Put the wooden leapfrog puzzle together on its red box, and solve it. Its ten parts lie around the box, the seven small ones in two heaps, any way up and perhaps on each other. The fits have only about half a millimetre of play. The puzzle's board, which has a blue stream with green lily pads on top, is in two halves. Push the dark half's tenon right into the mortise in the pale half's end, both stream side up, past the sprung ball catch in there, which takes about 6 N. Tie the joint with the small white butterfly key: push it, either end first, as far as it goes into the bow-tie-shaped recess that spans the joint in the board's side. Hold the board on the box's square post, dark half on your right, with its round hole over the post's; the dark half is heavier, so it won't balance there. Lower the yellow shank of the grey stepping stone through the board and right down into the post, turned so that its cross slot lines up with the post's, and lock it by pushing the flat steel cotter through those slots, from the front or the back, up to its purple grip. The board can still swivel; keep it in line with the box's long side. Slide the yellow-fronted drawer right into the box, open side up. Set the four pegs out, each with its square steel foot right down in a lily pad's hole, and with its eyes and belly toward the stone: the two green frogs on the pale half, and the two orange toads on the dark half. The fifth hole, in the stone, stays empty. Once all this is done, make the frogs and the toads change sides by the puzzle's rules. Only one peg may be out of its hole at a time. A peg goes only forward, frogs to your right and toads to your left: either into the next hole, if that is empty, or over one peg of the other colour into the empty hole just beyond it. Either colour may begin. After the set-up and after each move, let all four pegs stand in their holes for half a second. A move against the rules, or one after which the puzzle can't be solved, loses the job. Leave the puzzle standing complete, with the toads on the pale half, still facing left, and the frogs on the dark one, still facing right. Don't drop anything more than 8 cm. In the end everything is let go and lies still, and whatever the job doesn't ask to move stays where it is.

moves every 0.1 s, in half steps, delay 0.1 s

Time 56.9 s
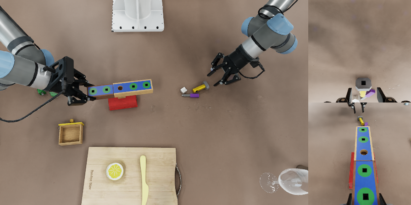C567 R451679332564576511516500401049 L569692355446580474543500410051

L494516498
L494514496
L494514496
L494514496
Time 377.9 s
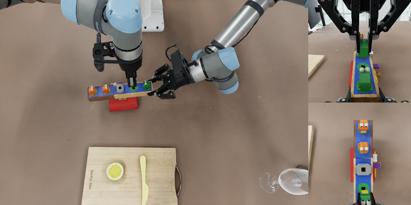C567 R487663336499600500488500599018 L501678337415551488487502599049

hold
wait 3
R476504495500500504490
R430504489502498510490
R407506486501498514490
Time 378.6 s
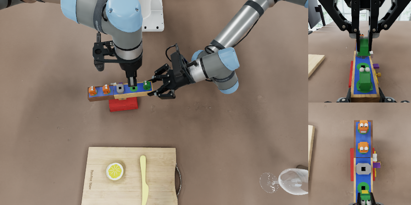C567 R486662336499600500488500599018 L501678337415551488487502599049

R413506486501498512490
R436504491502500510490
R460504494
R478504497
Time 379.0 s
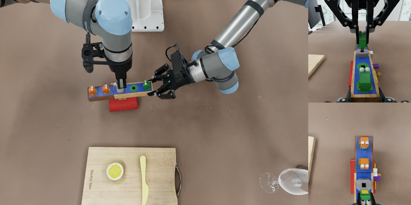C567 R477663334494600500487499599018 L501678337415551488487502599049

R488504499
R492502500
R494502500
hold
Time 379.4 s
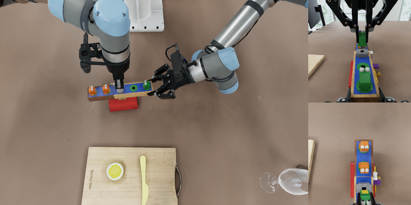C567 R476663334493600501487498599018 L500678337415551488488502599049

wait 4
R502502500
R502504500
R500506500
R500506500
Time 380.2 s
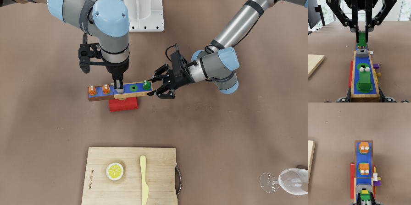C567 R475663334493600501487499599018 L500678337415551488488502599049

R500508502
R498508502
R498510502
R500508502
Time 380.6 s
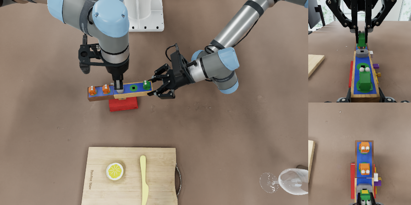C567 R475664334493600500487499599018 L500678337415551488488502599049

R500508502
R500506502
R500506502
R500506504
R500508504
R500508504
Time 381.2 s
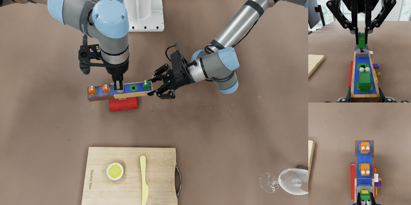C567 R475665334493600501487499599018 L500678337415551488488502599049

R500508502
R500508502
R500506500
R500506500
